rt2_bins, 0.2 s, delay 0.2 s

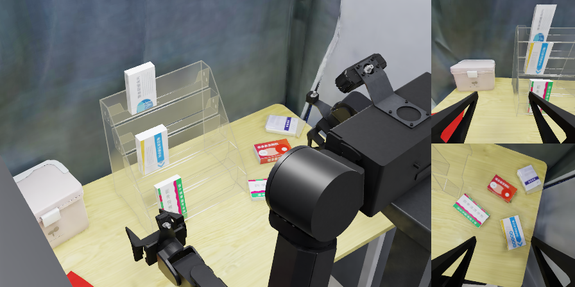R 380 -276 167, 45 1 -89, 17 -98 8, 99. L 420 274 177, 100 -4 0, -4 -100 2, 89. Camera -417 740 1270, 58 -47 -67, -63 -78 0

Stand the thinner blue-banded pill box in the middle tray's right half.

0 127 117 108 128 149 146 2 128 128 128 128 128 128 24
